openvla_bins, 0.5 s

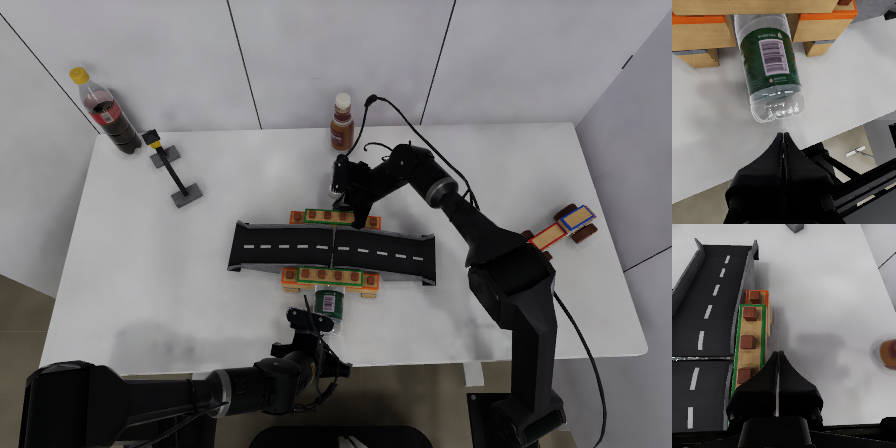R 7 -37 887, -58 32 75, 8 -89 44, 0. L -25 239 794, 26 7 96, 95 18 -27, 0. Camera 852, 0 -43 -90

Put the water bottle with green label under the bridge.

128 128 128 128 128 128 0 135 124 122 129 129 126 0
